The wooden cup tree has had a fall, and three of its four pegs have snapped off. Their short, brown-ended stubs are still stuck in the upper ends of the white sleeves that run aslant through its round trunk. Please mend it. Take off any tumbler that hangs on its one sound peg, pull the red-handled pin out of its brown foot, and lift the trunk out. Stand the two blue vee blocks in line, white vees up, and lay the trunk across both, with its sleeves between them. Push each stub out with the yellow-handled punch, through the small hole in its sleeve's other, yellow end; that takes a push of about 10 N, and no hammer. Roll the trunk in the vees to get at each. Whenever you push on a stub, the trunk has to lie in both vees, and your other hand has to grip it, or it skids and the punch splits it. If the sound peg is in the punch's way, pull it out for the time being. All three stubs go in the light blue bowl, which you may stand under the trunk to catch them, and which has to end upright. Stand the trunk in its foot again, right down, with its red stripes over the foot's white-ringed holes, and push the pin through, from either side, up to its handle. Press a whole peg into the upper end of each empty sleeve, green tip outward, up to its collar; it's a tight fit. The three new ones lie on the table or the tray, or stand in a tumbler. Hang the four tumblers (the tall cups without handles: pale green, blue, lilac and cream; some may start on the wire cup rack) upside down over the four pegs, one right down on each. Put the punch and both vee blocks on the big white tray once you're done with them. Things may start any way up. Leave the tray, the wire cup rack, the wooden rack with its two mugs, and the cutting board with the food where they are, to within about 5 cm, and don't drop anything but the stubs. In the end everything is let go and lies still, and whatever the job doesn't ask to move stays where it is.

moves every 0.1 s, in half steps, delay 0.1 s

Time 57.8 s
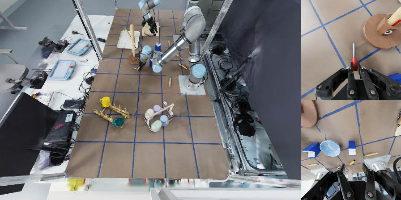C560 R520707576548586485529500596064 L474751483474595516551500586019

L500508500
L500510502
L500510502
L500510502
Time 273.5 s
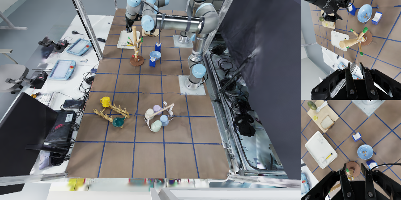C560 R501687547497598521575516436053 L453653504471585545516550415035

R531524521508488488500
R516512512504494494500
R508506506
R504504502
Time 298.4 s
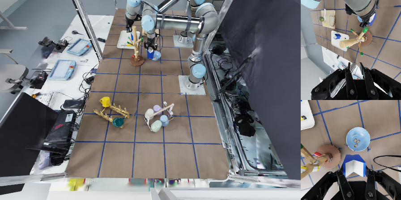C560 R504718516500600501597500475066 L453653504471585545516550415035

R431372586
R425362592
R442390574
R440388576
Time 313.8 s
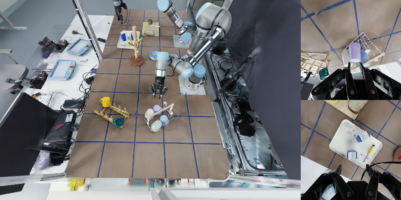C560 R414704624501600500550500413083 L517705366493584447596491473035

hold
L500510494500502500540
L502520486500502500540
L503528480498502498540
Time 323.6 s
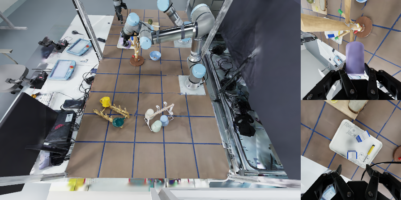C560 R414704624501600500550500413083 L441676494458581540521552417063

L521526517
L519526517
L519526519
L519530521
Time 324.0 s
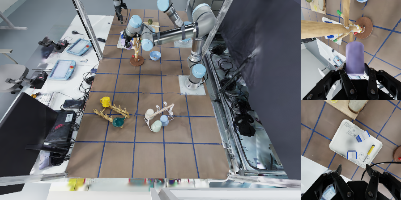C560 R414704624501600500550500413083 L443680497457581540521552417063

L519532523
L521534525
L521534525
L521534525
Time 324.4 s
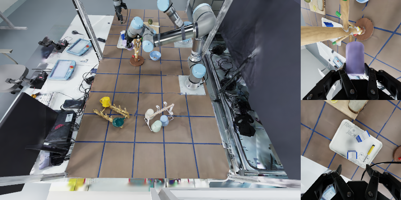C560 R414704624501600500550500413083 L445684499456581540521552417063

L521534525
L521534525
L519536525
L517532522
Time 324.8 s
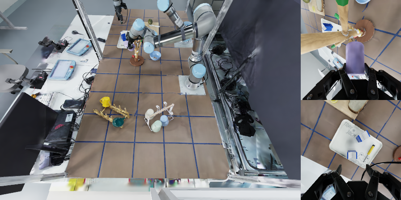C560 R414704624501600500550500413083 L447688502456581540521552417063

L512524516502500500514
L508516510502500500512
L504508506500500500512
L502504504500500500512
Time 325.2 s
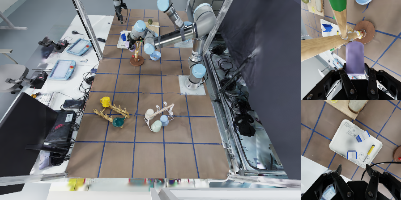C560 R414704624501600500550500413083 L449691504456581540521552417063

L502502502500500500508
hold
hold
hold
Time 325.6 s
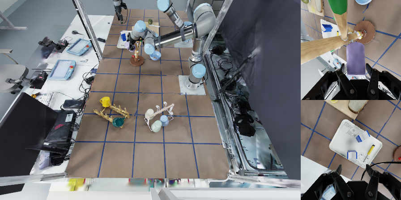C560 R414704624501600500550500413083 L449692505456581540521552417075

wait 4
L508482492
L518466483
L527436475
L533412467
L529384473
L519360479
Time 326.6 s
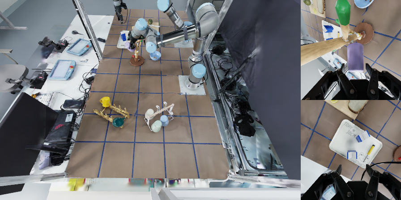C560 R414704624501600500550500413083 L452686503456581540521552417074

L512354488
L506356492
L504376496
L502394496
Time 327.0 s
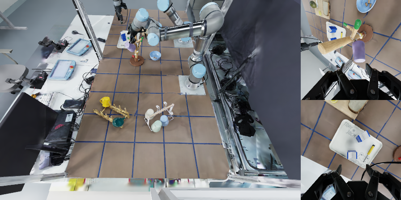C560 R414704624501600500550500413083 L454669501456581540521552417074

L500426498
L500452498
L500472498
L500486498
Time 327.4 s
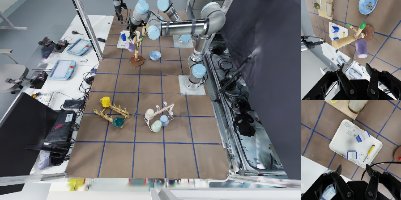C560 R414704624501600500550500413083 L454660501456581540521552417074

L500492498
L500496498
hold
hold
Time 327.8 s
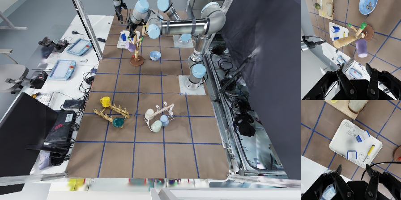C560 R414704624501600500550500413083 L454658500456581540521552417074

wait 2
R513490530500504500500
R551462605500516500500
R610428697500532500500
R604432683500530500500
R659414735500542500500
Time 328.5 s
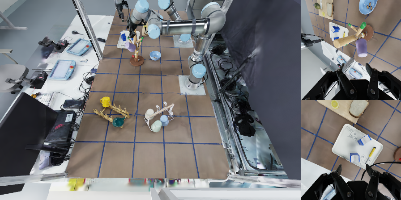C560 R419700635501600500545499411083 L454658500456580540521552417074

R627434676500532500500
R674426701500540500500
R637446648500530500500
R661446653500534500500
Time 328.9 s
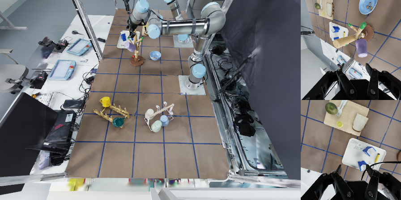C560 R436691660501600500530499405083 L454658500456580540521552417074

R644456626500530502500
R609468591500522502500
R572480558500514502500
R539488531500508500500
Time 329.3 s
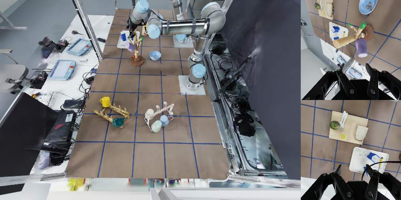C560 R453686675501600500518499402083 L454658500456580540521552417074

R518494515
R508496508
R506498502
R502500500
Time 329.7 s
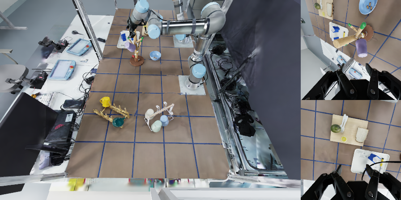C560 R456685678501600499516499401083 L454658500456580540521552417074

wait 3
L511502464500488494500
L550510374497456480500
L613526260495416462500
L607526279495422464500
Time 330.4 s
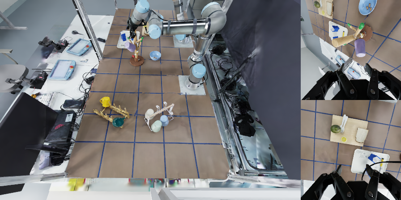C560 R457685678501600499516499401083 L456658495456582537528551419074

L674542217495392454500
L644534288497416464500
L699550260495394458500
L659540325497420468500
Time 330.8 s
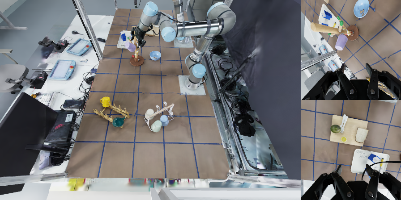C560 R457685678501600500516499401083 L473662465460590519565542436074

L689548320495410466500
L670544355497422470500
L631534396497440478500
L588524433498460486500
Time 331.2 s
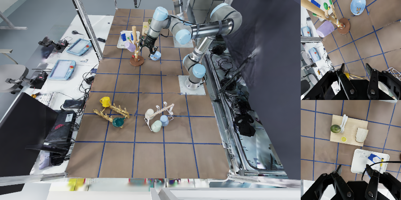C560 R457685678501600499516499401083 L491667445468595506586532460074

L549514465500478492500
L526508483500490496500
L512504492
L506504496
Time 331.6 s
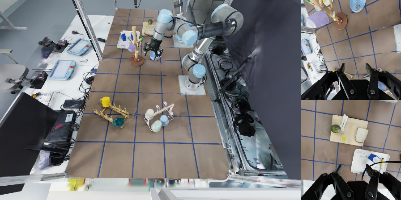C560 R457685678501600500516499401083 L501669437473596500593526475074

hold
hold
hold
hold
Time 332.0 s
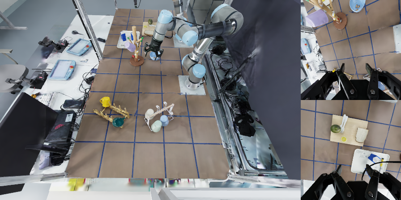C560 R457685678501600500516499401083 L502670436474596500594526475074

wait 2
L491506482500494498500
L472526427498478492500
L451558347495454482500
L439596254493426474500
L449586281495436476500
L460616221493420472500
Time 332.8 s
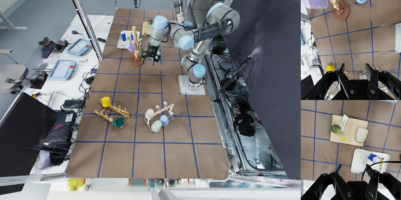C560 R457685678501600500516499401083 L497676421480598495598519490074

L476590287495440478500
L494622232493424474500
L502596294495442480500
L524626247493428474500
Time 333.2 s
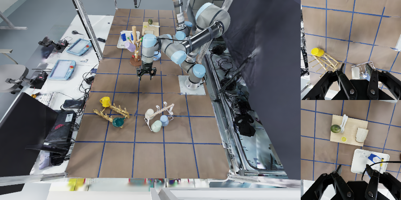C560 R457685678501600500516499401083 L493689392493599489598509519074

L524598307495446480500
L545620277495438478500
L559624280495438478500
L553600326495452482500
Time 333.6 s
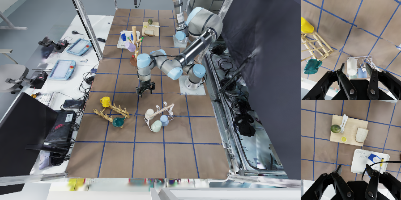C560 R457685678501600500516499401083 L496702365506599486590501543074

L548582360496460486500
L533552411498474490500
L520530447498484494500
L511516472498492496500
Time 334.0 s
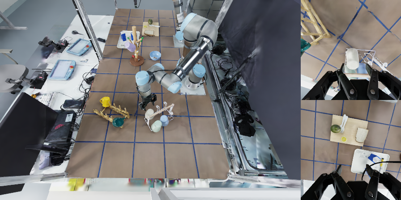C560 R457685678501600500516499401083 L502713347514598487581496558074

L506508486
L502504492
L500500494
L500500496
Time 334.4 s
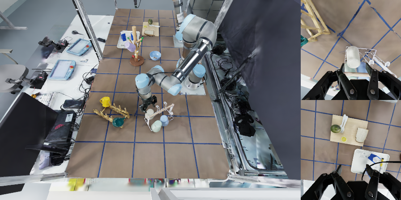C560 R457685678501600500516499401083 L503714345516598487580495560074

hold
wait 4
L502512502
L502524502500500502500
L504530502
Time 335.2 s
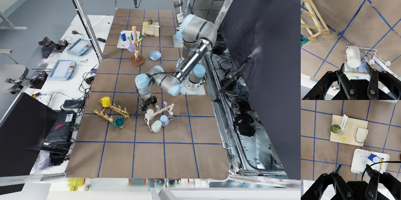C560 R457685678501600500516499401083 L503714344516598486579496561074

L506538502
L508542500
L508546498
L508542498
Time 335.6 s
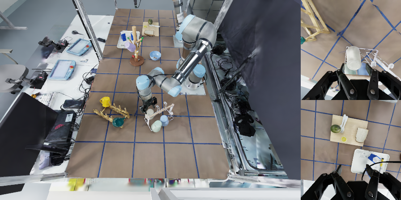C560 R457685678501600500516499401083 L503718344515598486579496561074

L508544496
L508546496
L506538498
L506530498
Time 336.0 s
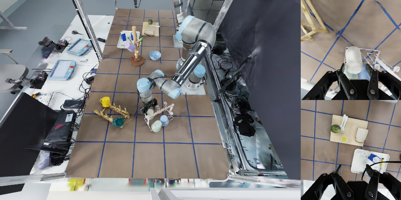C560 R457685678501600500516499401083 L504723344515598486579496561074

L504522500
L504516500
L502512500
L502510500502500500460
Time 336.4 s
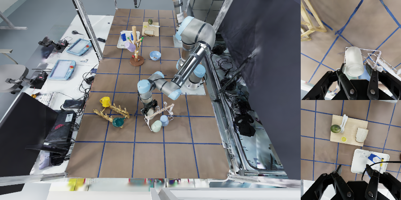C560 R457685678501600500516499401083 L505726343515598486579496561074

L502506502502500500460
L502506502502500500460
L502504502
L502504502500500500460
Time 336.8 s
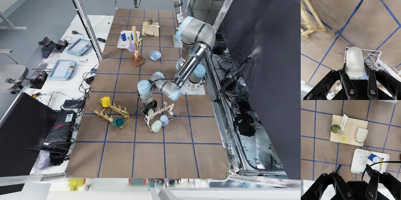C560 R457685678501600500516499401083 L505727343515598486579496561062

L502504502500500500460
L502504502500500500460
L502502502
hold
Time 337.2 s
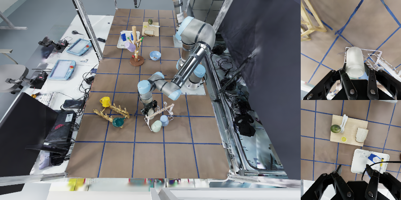C560 R457685678501600500516499401083 L505727343515598486579497561062

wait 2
L500478502
L496454500
L492412498
L486374496
L484350496
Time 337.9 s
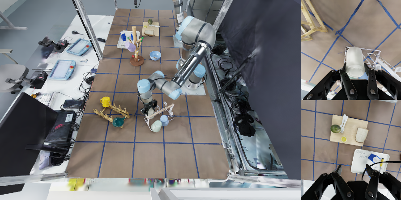C560 R457685678501600499516499401083 L504722343515598487579496561062

L484336496
L486350496
L488368498
L492408500
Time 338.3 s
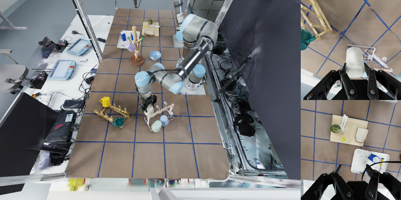C560 R457685678501600499516499401083 L502705342515598487579496561062

L494440500
L496466502
L498482502
L498490502
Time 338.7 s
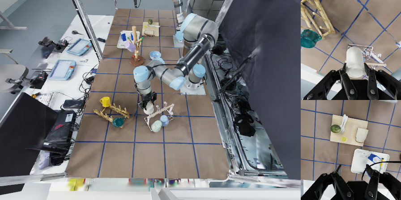C560 R457685678501600499516499401083 L502696342515598487579496561062

L498494502
L500496502
hold
hold
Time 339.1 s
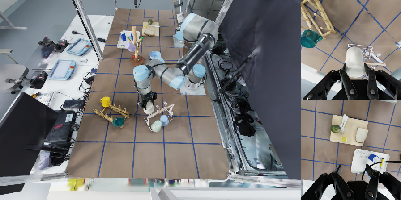C560 R457685678501600499516499401083 L501695342515598487579496561062

hold
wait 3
L493496538494514492490
L484478621481546479490
L482458699467576467490
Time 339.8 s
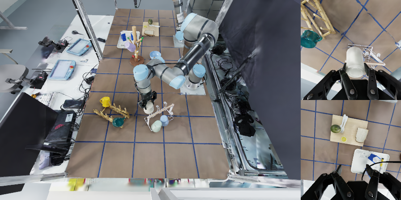C560 R457685678501600499516499401083 L501695344516598485580496559062

L484452715463584463490
L491460670469568471490
L497472612477546483490
L500484560488526490490
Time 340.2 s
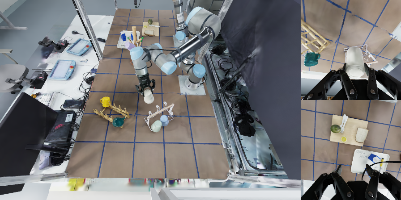C560 R457685678501600499516499401083 L499690366521592467594490534062

L501492528494512496490
L500496512498506498490
L500498506
hold
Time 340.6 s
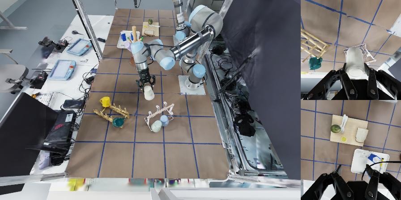C560 R457685678501600499516499401083 L499689372521590462596489527062

hold
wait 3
L492496502
L472484513496504498490
L441468534492512496490
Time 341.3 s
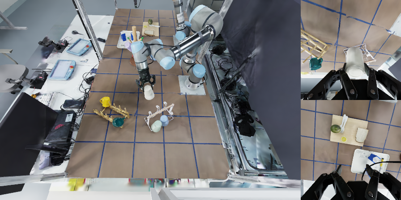C560 R457685678501600499516499401083 L499688372521590462596489526062

L402448563488522494490
L363426598484532494490
L328406639478540495490
L357422618482534497490
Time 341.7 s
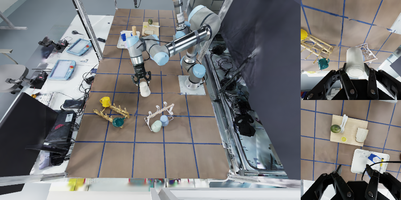C560 R457685678501600499516499401083 L491684377520588458597488521062

L341412657478540497490
L330400699474546497490
L363418670480536499490
L353404721476544501490
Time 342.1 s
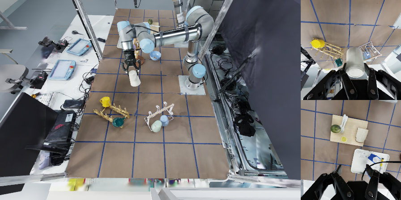C560 R457685678501600499516499401083 L469672397513583446599487503062

L395430671482532501490
L385414728476542503490
L417436679482532503490
L409418745478542507490
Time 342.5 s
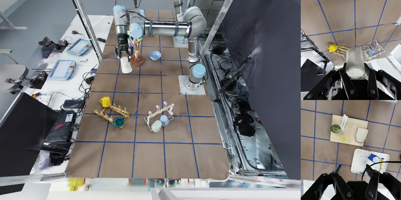C560 R457685678501600499516499401083 L454662420503578438599487489062

L434438692482532505490
L434422760478542509490
L456440703482532507490
L464426769480542511490
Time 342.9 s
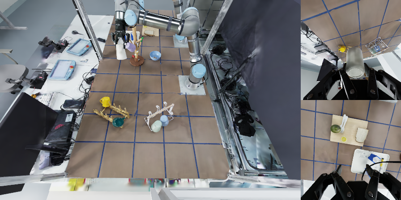C560 R457685678501600499516499401083 L445653446491573432596488474062

L478444709484532508490
L492430768480542513490
L500448706486532510490
L518438760482540513490
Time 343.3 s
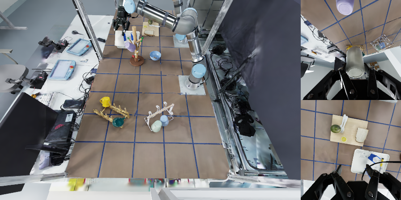C560 R457685678501600499516499401083 L441645475477567429591489461062

L520454697488530510490
L539444741484536512490
L562440764484540516490
L554452714488534512490
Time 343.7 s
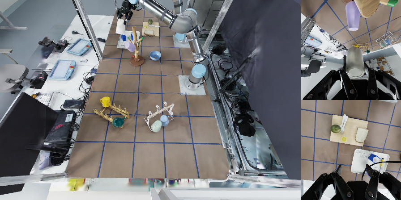C560 R457685678501600499516499401083 L443638502464561429585491448062

L571452724488536514490
L578456708490534514490
L578462688490530514490
L567470650492524512490
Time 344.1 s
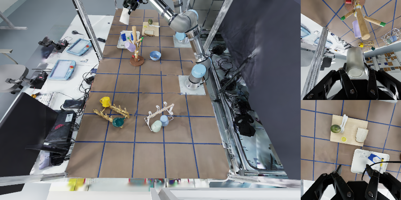C560 R457685678501600499516499401083 L451632529450555433577493436062

L547480601494516508490
L530490561496510504490
L515496532
L508498516
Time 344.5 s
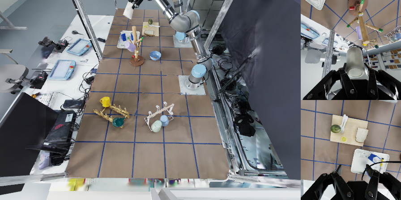C560 R457685678501600499516499401083 L458629544443551436572494431062

L502500508
L502500506
hold
hold
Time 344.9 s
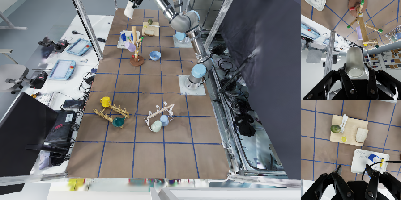C560 R457685678501600499516499401083 L458629545442551436571494430062

hold
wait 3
L500508502
L506528514
L517560530
